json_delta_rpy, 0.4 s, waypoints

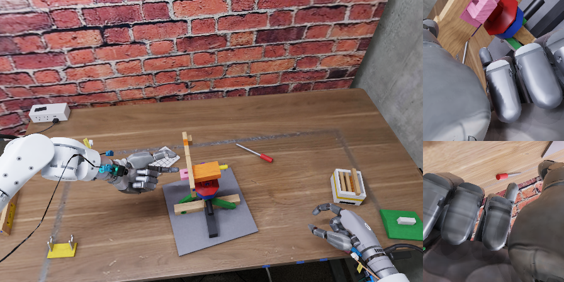R 357 -274 98, 47 59 -66, -79 62 -2, 31, tips -58 -145 231, -55 -185 231, -26 -147 133, -5 -150 127, 11 -158 120. L 519 97 222, -18 -98 -1, 2 1 -100, 56, tips -80 136 218, -79 202 218, -34 149 119, -14 153 120, 4 157 115. Camera 41 66 873, 64 -10 -76, -15 -99 0

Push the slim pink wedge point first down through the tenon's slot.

{"right": {"position": {"x": -71.8, "y": -99.3, "z": -61.2}, "rotation": {"roll": -14.3, "pitch": 12.2, "yaw": -13.9}, "grip": 0.34, "middle": {"middle_x": 0.0, "middle_y": -0.1, "middle_z": -0.1}, "ring": {"ring_x": 0.0, "ring_y": 0.1, "ring_z": 0.1}, "little": {"little_x": 0.0, "little_y": -0.1, "little_z": -0.1}}, "left": {"position": {"x": 0.1, "y": 0.0, "z": 0.0}, "rotation": {"roll": 0.1, "pitch": 0.0, "yaw": 0.1}, "grip": 0.62, "thumb": {"thumb_x": 0.0, "thumb_y": 0.2, "thumb_z": 0.0}, "index": {"index_x": 0.1, "index_y": -0.3, "index_z": 0.0}, "middle": {"middle_x": 0.0, "middle_y": -0.1, "middle_z": 0.2}, "little": {"little_x": 0.0, "little_y": 0.1, "little_z": -0.1}}}
